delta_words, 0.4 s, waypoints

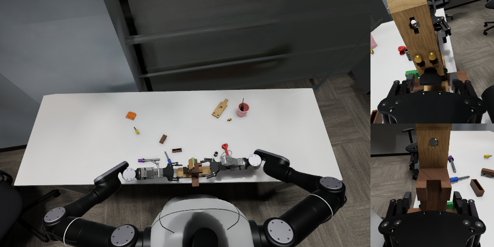R 69 1057 247, -97 25 -5, -5 1 100, 62. L -50 1062 234, 94 33 13, 5 23 -97, 53. Camera 1159, -2 90 43, 100 2 0

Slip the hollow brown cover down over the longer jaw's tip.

R right 17 up 95 away 87 tipnear 13 cw 10 tipleft 6 open 1 L left 42 down 30 away 116 tipnear 13 ccw 5 tipleft 8 close 21
